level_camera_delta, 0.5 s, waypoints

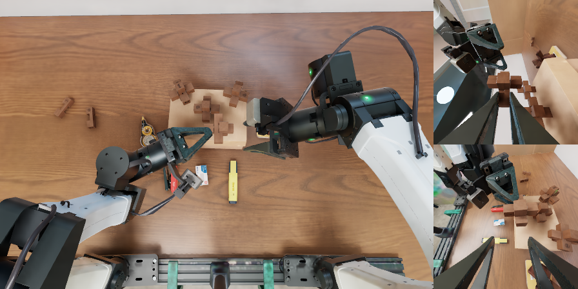R 63 503 145, -79 61 -1, 2 3 100, 53. L -27 512 154, 91 -4 42, 0 99 11, 17. Camera 705, -1 97 25, 100 1 0

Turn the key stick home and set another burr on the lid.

R482458517515498480499 L500500500500500500483
